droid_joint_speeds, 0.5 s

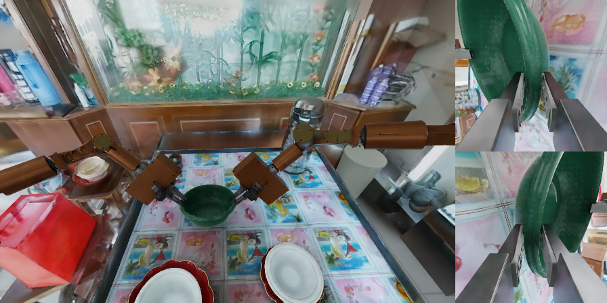R joints 48 64 -20 -74 -40 -42 45, 764 -27 110, -18 70 -69, 19 71 68, 12. L joints -23 50 -23 -72 67 -68 -44, 765 148 108, -18 -71 -69, -20 71 -68, 12. Base. Camera 399 1 597, 78 0 -62, 0 -100 0

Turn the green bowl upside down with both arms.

[-0.09, -0.09, 0.20, 0.09, 0.59, -0.70, 0.35, 0.88, 0.01, 0.09, 0.00, 0.07, -0.59, -0.46, -0.62, 0.88, 0.000, 0.000, 0.000]
